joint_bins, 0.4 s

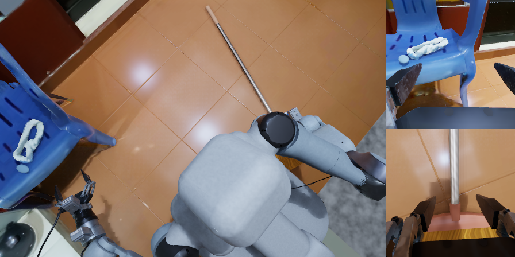R joints -143 74 59 104 35 -28 -8, -127 -484 107, 10 -14 -99, -34 -93 10, 64. L joints 100 -63 -73 -135 -40 33 25, 421 328 537, 93 -26 -25, -27 -96 0, 101. Camera 97 23 1435, 11 -13 -99, -76 -65 0

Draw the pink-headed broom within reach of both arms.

129 126 122 126 131 127 136 160 128 128 128 128 128 128 128 255
